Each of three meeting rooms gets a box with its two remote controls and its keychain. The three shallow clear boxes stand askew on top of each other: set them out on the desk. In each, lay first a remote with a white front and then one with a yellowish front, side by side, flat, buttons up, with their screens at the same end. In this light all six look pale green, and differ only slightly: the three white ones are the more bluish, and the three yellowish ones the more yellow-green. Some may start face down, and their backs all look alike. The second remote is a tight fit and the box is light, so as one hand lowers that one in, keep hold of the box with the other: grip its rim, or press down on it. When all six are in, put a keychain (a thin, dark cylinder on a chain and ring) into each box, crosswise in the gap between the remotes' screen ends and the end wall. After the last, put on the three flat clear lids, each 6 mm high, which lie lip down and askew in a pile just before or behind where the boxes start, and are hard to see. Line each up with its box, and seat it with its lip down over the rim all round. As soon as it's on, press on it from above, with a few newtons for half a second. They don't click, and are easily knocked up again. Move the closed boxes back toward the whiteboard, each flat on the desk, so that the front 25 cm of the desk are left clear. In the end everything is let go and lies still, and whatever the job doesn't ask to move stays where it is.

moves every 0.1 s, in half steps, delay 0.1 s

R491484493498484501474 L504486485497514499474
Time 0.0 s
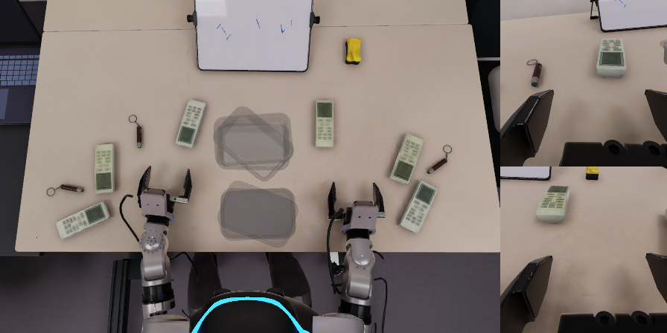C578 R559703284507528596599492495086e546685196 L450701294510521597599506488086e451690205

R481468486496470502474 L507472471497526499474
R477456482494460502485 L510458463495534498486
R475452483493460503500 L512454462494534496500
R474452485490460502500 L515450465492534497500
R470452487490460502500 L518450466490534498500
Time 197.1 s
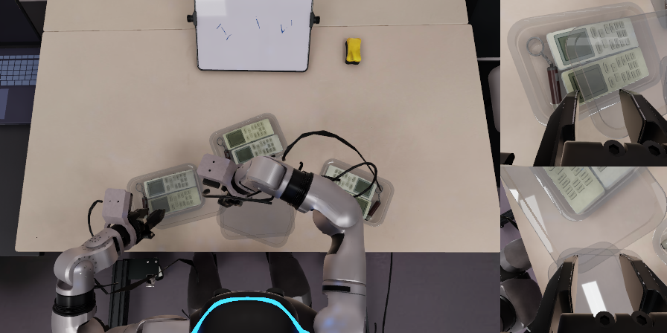C578 R481697277454588491533526591036e534648262 L443697270534579550594467489037e422664208

R441490506491500504500 L463486516498494496500
R448488505493500505500 L474484516500496496500
R454488505498498505500 L479484516e492476508
R460488502498496505500 L484486513503498497500e493476505
R462488499498494505500 L488488512
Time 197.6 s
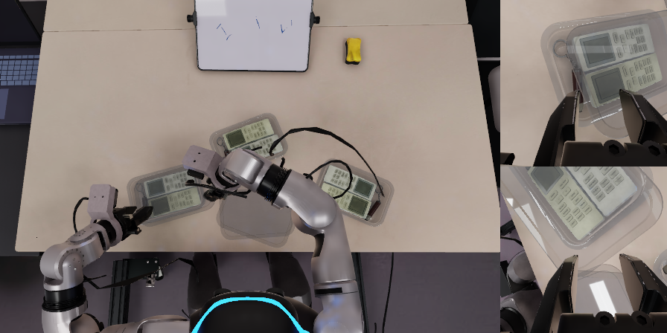C578 R474697280454588488536531588036e524645262 L436697271532581548594466494037e420661210

R465488500500494504500 L488488514502498495500
R466490497498492505500 L490488513
R467490499500492504500 L488488512
R470490496500492504500 L492486512505500496500
R476488495500494504500 L497484512506500498500
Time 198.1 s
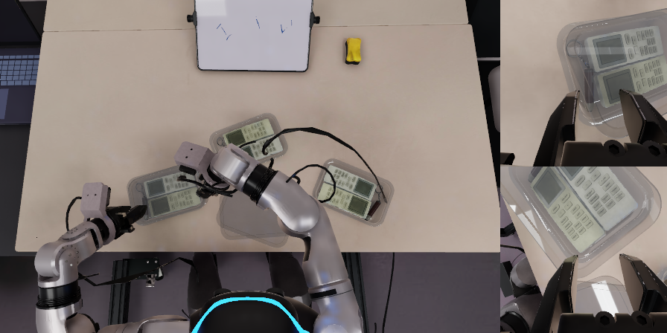C578 R470697281454588487536532588036e518644261 L433697272532582547594465496037e419658211

R479488492500492504500 L503484512506500498500
R481490491502492504500 L505484511506502498500
R483490490502492504500 L505484511507502497500
R483490490502492504500 L507482510507502497500
R483490490502492504500 L505486511507500497500
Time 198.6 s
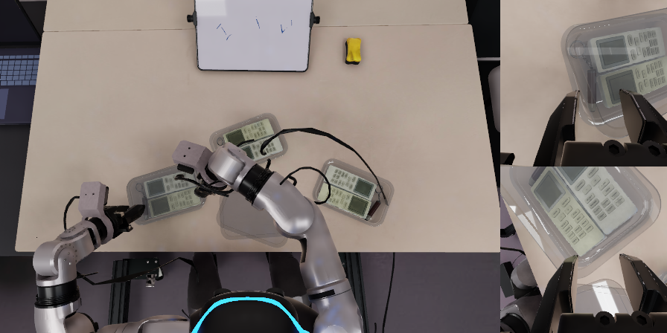C578 R469697282454588487536532588036e516643260 L432697272532582547594465497037e419658211

R484492489500494504500 L506488508
R484494489498496505500 L507490506
R487494490498496505500 L509492505
R487494490 L508494503
R487494490 L508496503
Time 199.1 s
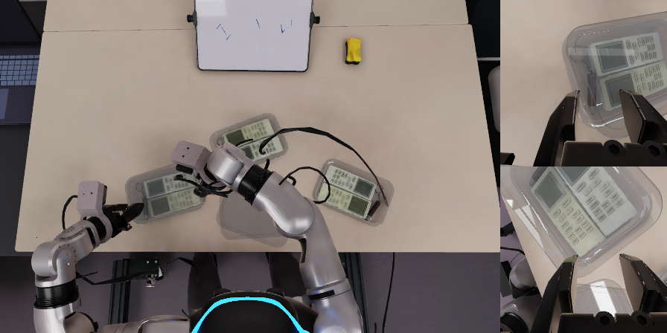C578 R469696282454588487535531588036e516643260 L432696273532582548594466497037e419658211

R487494490 L508496503
R487494490 L508496503
R487494490 L508496503
R487494490497496503500 L508496503
R487494490497496503500 L507496501
R488494492 L507496501
R488494492498496505500 L507496501
R488494492500496504500 L507496501
R488496492500496504500 L509498500
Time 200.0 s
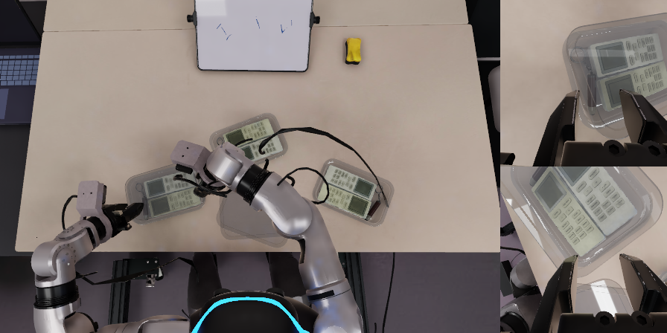C578 R469696282454588487535531588036e515643260 L432696273531581549594466497037e419658211

R483506492498500505500 L502506506501506497500
R478516490498504505500 L498516510501510497500
R480518489496504506500 L498524505499508498500
R480514489497500508500 L501524502
R483508492497498508500 L504518498
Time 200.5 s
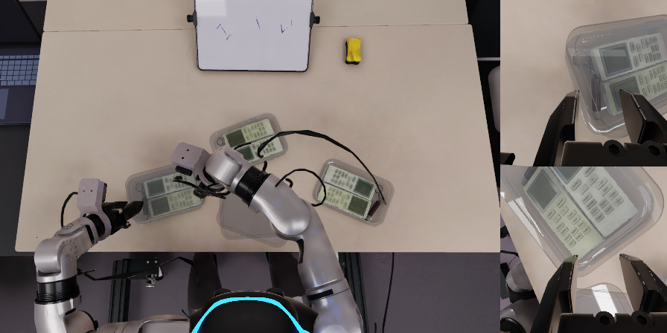C578 R469699282455589489538530587036e515645260 L431698274533581548594465494037e419657212

R483504492499498507500 L506512498
R489502485498498505500 L508506492
R490498478498496505500 L512504486
R489494470496496506500 L512500482
R492492471495496504500 L511496484
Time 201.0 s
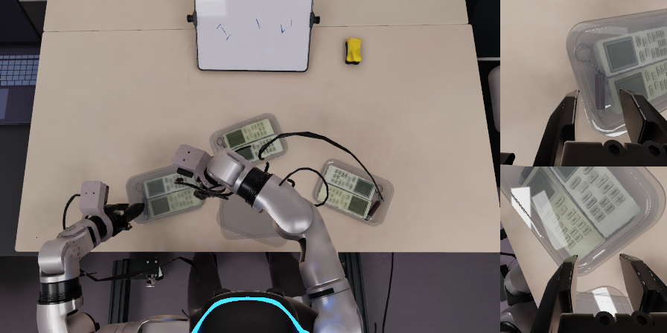C578 R469701281454588490538530588036e516646260 L431700273533581548594465494037e419658211

R489492474496496506500 L509496490
R489494481495498504500 L508496494
R487498484496498506500 L507500497
R487500486495498504500 L507504497
R486504487496498506500 L507510497
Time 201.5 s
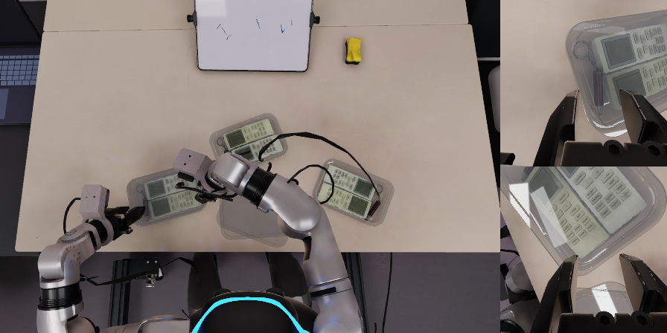C578 R469701279455588490538530588036e519647261 L431700271533581548594466494037e420659210

R486506488496498506500 L506514498
R499508494497498503500 L493516494
R511508500498500501500 L483516490498500501500
R518506501504500500500 L478512490503498503500
R520506500509500500500 L474508490508496508500
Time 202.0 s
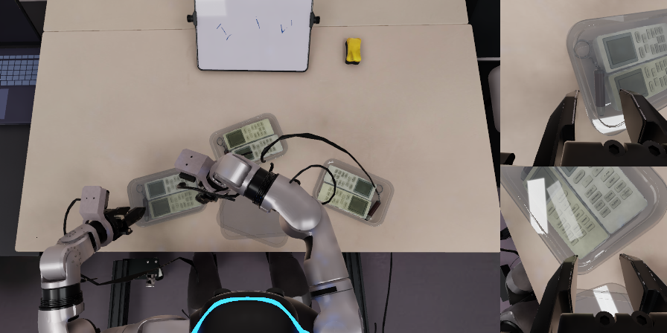C578 R469702279453587489537531588036e520648261 L431701271536580549593463492037e420659208

R519498498516498502500 L475500493516496511500
R516492502521496504500 L479492496521496513500
R513488499524492505500 L483488496523494512500
R507486497522490506500 L482484499523494514500
R504480500516496502500 L485480500514494513500
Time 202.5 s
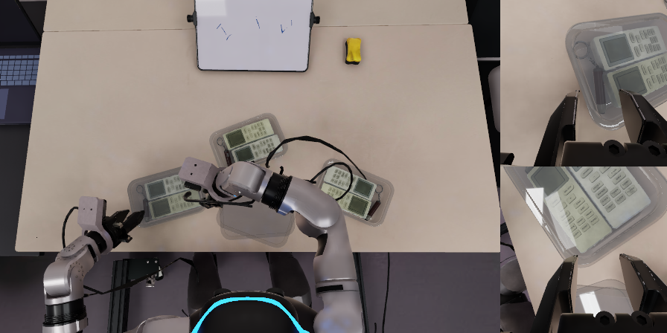C578 R471701277449586496531522593036e527651262 L431700269536572559592464488037e421661202

R502474504508500499500 L487474501506496513500
R487480499 L506484504498496510500
R472488495 L522496506494496507500
R478498499 L519504503496496506500
R488506507502506495500 L517518499494494507500
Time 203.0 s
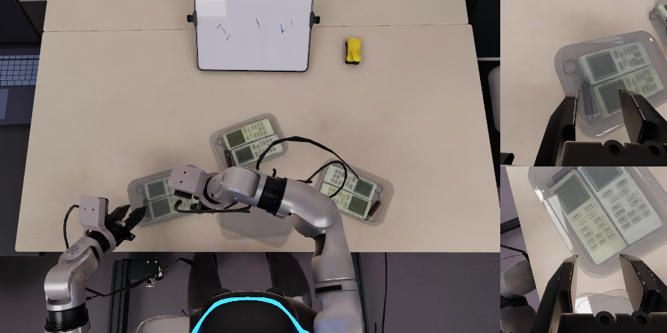C578 R465697274447584498527519594036e526650262 L434694272534569564594468486037e422662201

R488510507503506497500 L514524498494494507500
R490510507503504497500 L513522499493496505500
R501516513505506496500 L500526496494496507500
R511522515504504494500 L491528495494496507500
R513524514504504494500 L487530495497496508500
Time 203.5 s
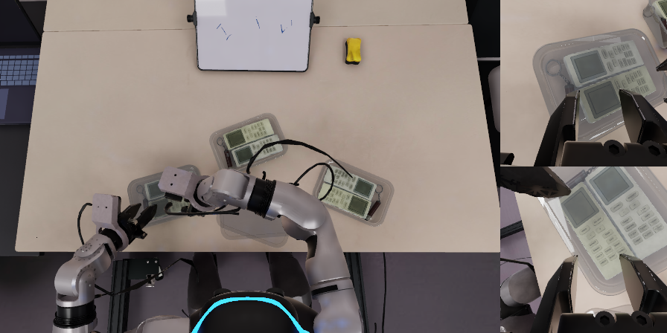C578 R461698273446584497527520594036e522651261 L439696272534569563593467486037e423665202

R514522513504504494500 L485526496495496509500
R516522511504504494500 L483528496495494509500
R516524511504504494500 L482530495494494507500
R514524512503504492500 L483528496497494508500
R513518510504502494500 L483522496497494508500
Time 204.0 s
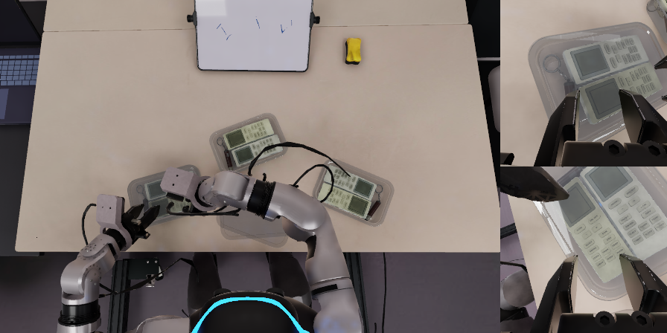C578 R461701274445584498528520594036e521652261 L440699273534569563593467486037e423666202

R517516510503504492500 L482516495495496509500
R519516509502504490500 L482514495494496507500
R519516509502504490500 L482514495494496507500
R521514508502504490500 L484514494495494509500
R521514508502504490500 L487512495497496508500
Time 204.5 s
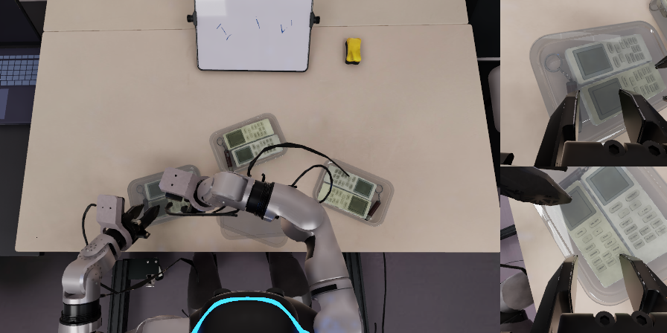C578 R460701274445583498527520594036e521653260 L439700273534569564593467486036e424666202

R518514507500502491500 L489510494496496506500
R518514507501502493500 L493510494
R516512506501502493500 L497510493
R515510504501502493500 L498508494
R516512506501504493500 L498506494
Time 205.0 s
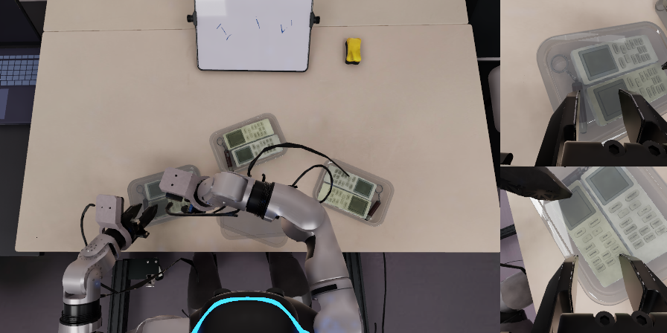C578 R460701274445583498527520594036e521653260 L438700273531570564594470487036e424666202

R515512504501502493500 L498506494
R515512504501502493500 L498506494
R515510504499502494500 L498506494
R515510504499502494500 L500506496
R514512503499502494500 L500506496
R514512503499502494500 L498506494
R515510504499502494500 L498506494
R515510504499502494500 L498506496
R514510503499502494500 L500506496
R515510504499502494500 L500506496
R515502504499502494500 L500496496
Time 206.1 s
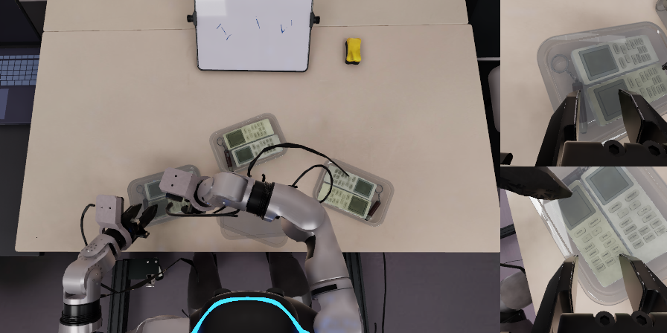C578 R460701274445583499527519594036e521652260 L438700273531570565594470487036e424666202

R515492504499502494500 L500486496
R519468503499504494500 L502462495496502500500
R516446502 L507440497
R528448490501506506500 L532438504506516499500
R547462482501508513500 L552450508509528500500
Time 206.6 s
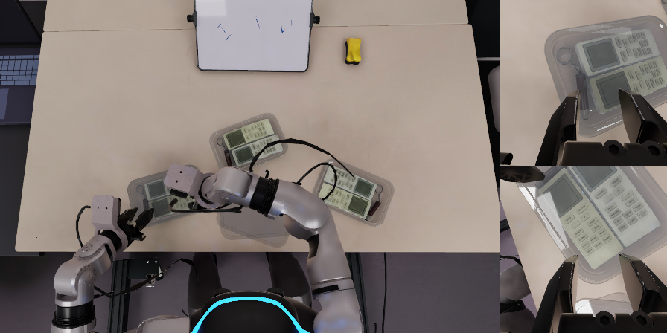C578 R466698275451587501532517593036e524651261 L437697270529575560595472489036e422663203

R558476479501508513500 L560466507508532503500
R554478474504506514500 L563476505505532502500
R556484474504508514500 L566486502504534500500
R557488475504510514500 L562490502505532502500
R556488474504510514500 L561494500505532502500
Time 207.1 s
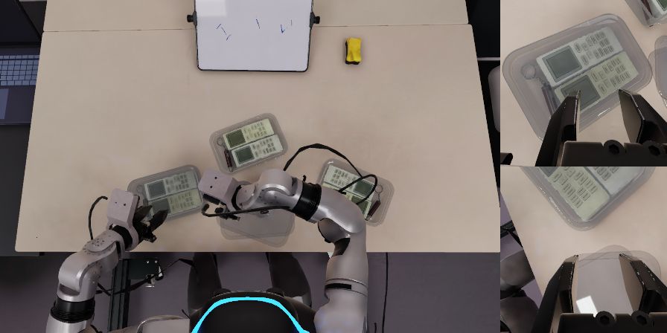C578 R482697272448585507540517590036e541658258 L448693270538576553592476469036e420661207

R556490474504512514500e581502465 L562496502505534502500
R558490477505512511500e580496459 L562496502505534502500
R553492472505512511500 L562500497503532503500
R556496467502512510500 L561502495503532503500
R555492476507516510500 L559502496505532502500
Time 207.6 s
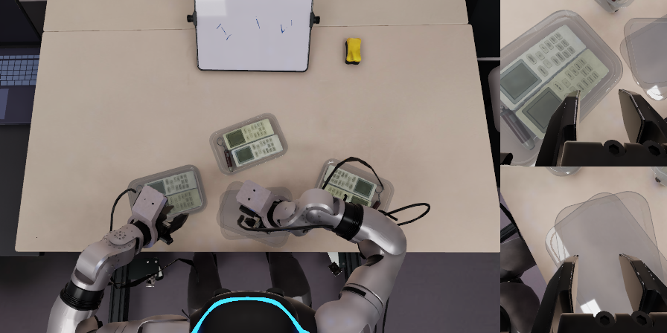C578 R498699266447583514550517585036e559660248 L460695269546578543583479449036e420660213

R555488481508516509500 L559506494503534503500
R557490482509518507500 L558506492503534503500
R552490484509516507500 L555506491503530501500
R528486494509510507500 L540504491502522499500
R522486499509508507500 L535502496502518499500
